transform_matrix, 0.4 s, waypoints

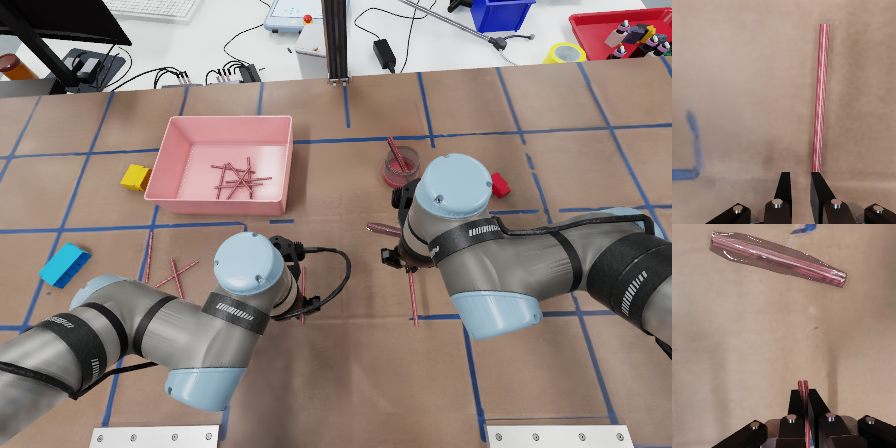R 400 -136 86, 0 0 -100, 0 -100 0, 6. L 322 107 38, -5 0 -100, 3 -100 0, 15. Camera 221 -17 704, 41 4 -91, -2 -100 -5
right matrix: 1.000 0.003 -0.002 0.400 0.003 -1.000 -0.002 -0.136 -0.002 0.002 -1.000 0.086; gripper: 0.006
left matrix: 0.999 0.029 -0.046 0.322 0.029 -1.000 0.000 0.107 -0.046 -0.002 -0.999 0.038; gripper: 0.015

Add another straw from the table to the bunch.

right matrix: 1.000 0.002 0.000 0.397 0.002 -1.000 -0.002 0.009 0.000 0.002 -1.000 0.055; gripper: 0.003
left matrix: 0.958 0.286 0.000 0.353 0.286 -0.958 -0.001 0.287 -0.001 0.001 -1.000 0.093
